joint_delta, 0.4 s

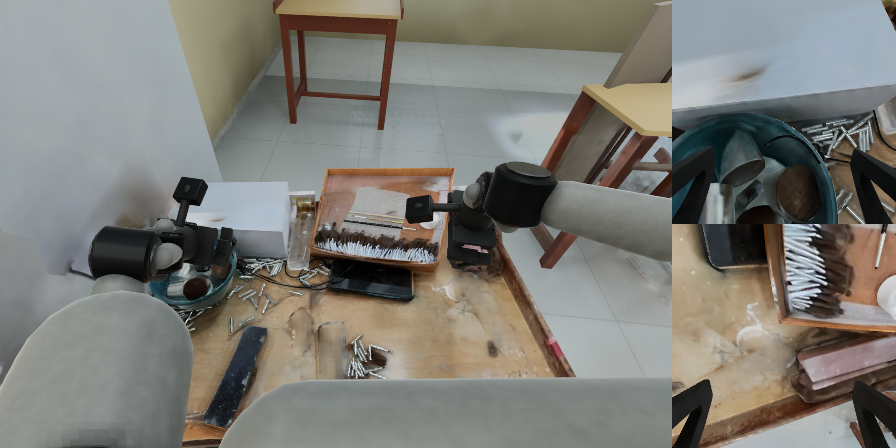R joints -38 57 -57 -131 -23 69 -61, 458 -173 142, 20 -3 -98, 96 -18 20, 88. L joints 21 31 23 -142 16 70 -24, 485 294 121, 68 -15 -72, -21 -98 0, 89. Torso joints 708. Base. Camera 63 62 612, 69 -2 -73, -1 -100 1

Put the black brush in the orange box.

R491502494502510499508502 L500500500500500500500501 B500500500
